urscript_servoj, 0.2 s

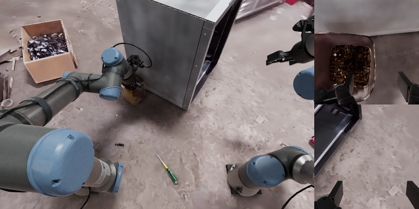R joints -72 -54 -112 -77 82 14, 373 -445 430, 47 0 -88, 1 -100 0, 88. L joints -97 -85 -127 -41 80 28, 446 153 180, 28 -21 -94, -60 -80 0, 64. Camera -143 47 938, 53 -1 -85, 0 -100 1
servoj([-1.2651, -0.9447, -1.9476, -1.3507, 1.4323, 0.2482]) # right
rq_move(0) # right
servoj([-1.6888, -1.4774, -2.2097, -0.7132, 1.3946, 0.4901]) # left
rq_move(69) # left

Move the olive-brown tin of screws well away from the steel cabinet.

servoj([-1.6966, -1.5118, -2.2199, -0.6704, 1.3974, 0.4813]) # left
rq_move(77) # left
